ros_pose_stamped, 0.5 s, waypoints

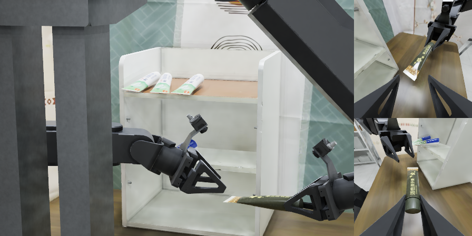R 351 -248 144, 20 92 -34, 98 -21 -1, 28. L 355 -97 169, 36 -81 -46, -92 -40 -1, 60. Camera -768 -379 532, 93 30 -20, 31 -95 0
right_pose: {position: {x: 0.3507, y: -0.2480, z: 0.1438}, orientation: {x: -0.638, y: -0.514, z: -0.445, w: 0.362}}
right_gripper: {position: 0.0284}
left_pose: {position: {x: 0.3546, y: -0.0967, z: 0.1694}, orientation: {x: 0.713, y: -0.470, z: 0.437, w: 0.283}}
left_gripper: {position: 0.0599}

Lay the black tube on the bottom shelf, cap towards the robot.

right_pose: {position: {x: 0.3914, y: -0.1574, z: 0.0975}, orientation: {x: -0.762, y: -0.274, z: -0.551, w: 0.203}}
right_gripper: {position: 0.0000}
left_pose: {position: {x: 0.3711, y: -0.0044, z: 0.2529}, orientation: {x: 0.826, y: -0.196, z: 0.514, w: 0.122}}
left_gripper: {position: 0.0607}
